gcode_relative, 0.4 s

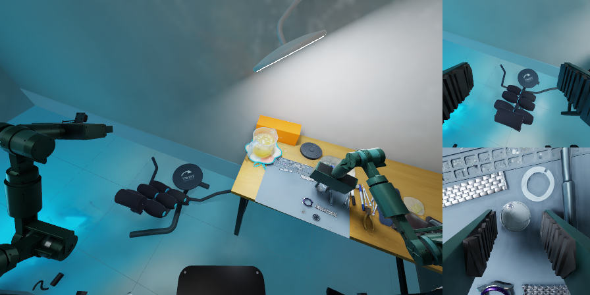R 491 -467 28, 18 -11 -98, -55 -83 -1, 40. L 551 449 340, 74 -2 -67, -3 -100 0, 80. Base. Camera 59 1 830, 64 0 -77, 0 -100 0

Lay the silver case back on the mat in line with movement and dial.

T1 G91 G1 X4.0 Y-2.0 Z-4.2 A-0.1 B-0.3 C-0.2 S38.7
